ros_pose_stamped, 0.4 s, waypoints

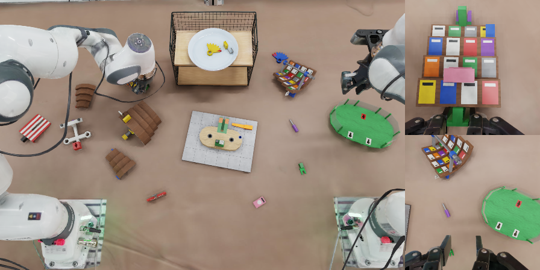R 361 -408 281, 0 0 -100, 0 -100 0, 35. L 531 289 19, 11 18 -98, 85 -53 0, 22. Camera -41 28 1065, 32 2 -95, -1 -100 -3
right_pose: {position: {x: 0.3610, y: -0.4081, z: 0.2806}, orientation: {x: -1.000, y: -0.002, z: -0.001, w: 0.000}}
right_gripper: {position: 0.0352}
left_pose: {position: {x: 0.5314, y: 0.2885, z: 0.0193}, orientation: {x: -0.869, y: -0.483, z: -0.093, w: 0.053}}
left_gripper: {position: 0.0222}

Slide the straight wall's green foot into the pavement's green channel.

right_pose: {position: {x: 0.3611, y: -0.4083, z: 0.2805}, orientation: {x: -1.000, y: -0.002, z: -0.001, w: 0.001}}
right_gripper: {position: 0.0355}
left_pose: {position: {x: 0.5127, y: 0.2691, z: 0.1823}, orientation: {x: -0.933, y: -0.333, z: -0.134, w: 0.008}}
left_gripper: {position: 0.0000}
